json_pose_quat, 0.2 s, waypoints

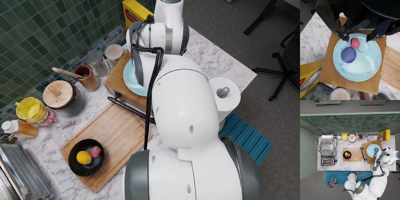R 474 -440 205, -1 1 -100, -50 87 1, 73. Camera 207 -92 938, 26 -24 -94, -71 -70 -1
{"arm": {"position": [0.474, -0.440, 0.205], "rotation": [0.003, 0.260, -0.966, -0.005], "gripper": 0.073}}

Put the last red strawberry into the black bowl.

{"arm": {"position": [0.477, -0.440, 0.171], "rotation": [-0.001, 0.259, -0.966, 0.002], "gripper": 0.072}}
